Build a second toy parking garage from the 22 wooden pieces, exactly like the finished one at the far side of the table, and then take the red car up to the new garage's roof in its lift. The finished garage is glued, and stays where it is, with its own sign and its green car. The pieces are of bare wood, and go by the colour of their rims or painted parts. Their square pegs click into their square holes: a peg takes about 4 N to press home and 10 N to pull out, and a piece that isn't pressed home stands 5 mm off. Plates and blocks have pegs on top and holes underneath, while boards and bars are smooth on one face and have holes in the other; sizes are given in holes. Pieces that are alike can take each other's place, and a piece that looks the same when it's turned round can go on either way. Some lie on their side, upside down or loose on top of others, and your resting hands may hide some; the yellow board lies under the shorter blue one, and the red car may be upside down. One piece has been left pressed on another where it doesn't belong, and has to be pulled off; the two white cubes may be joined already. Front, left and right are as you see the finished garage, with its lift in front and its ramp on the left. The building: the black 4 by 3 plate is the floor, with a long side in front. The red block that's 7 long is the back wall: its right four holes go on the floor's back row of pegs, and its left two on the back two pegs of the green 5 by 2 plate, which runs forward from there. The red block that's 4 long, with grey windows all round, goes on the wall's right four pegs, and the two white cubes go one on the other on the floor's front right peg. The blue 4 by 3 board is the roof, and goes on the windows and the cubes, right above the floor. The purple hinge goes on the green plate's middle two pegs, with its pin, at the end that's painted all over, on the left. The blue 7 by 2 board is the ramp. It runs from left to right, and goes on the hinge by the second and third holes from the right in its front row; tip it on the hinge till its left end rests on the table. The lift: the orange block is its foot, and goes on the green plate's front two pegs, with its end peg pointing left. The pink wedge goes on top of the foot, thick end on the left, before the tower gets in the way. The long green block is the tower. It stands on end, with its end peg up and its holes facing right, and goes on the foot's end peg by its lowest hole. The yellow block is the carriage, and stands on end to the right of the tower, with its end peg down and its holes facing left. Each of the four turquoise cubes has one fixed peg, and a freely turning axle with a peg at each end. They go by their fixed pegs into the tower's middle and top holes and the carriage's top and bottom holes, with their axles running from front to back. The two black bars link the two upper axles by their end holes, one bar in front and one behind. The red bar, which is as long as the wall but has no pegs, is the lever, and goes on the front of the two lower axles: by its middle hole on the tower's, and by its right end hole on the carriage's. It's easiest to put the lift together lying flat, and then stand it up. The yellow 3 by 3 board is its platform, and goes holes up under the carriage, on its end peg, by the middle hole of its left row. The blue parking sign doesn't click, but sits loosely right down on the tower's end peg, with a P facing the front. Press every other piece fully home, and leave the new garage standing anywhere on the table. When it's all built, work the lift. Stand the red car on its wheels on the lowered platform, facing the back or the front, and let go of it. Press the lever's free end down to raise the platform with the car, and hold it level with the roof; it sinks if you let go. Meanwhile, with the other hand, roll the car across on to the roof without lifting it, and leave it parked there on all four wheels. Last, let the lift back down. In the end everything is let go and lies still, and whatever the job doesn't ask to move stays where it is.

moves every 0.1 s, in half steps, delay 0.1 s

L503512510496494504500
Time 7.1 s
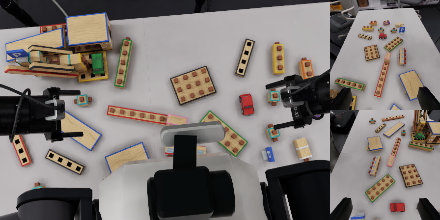C581 R565734289425565487485502599089e622693234 L448731284585552511510504401088e388681216

L508524521493488507500
L517550544486476515495
L526570561480466520495
L531582572477460524491
L534588578477454524493
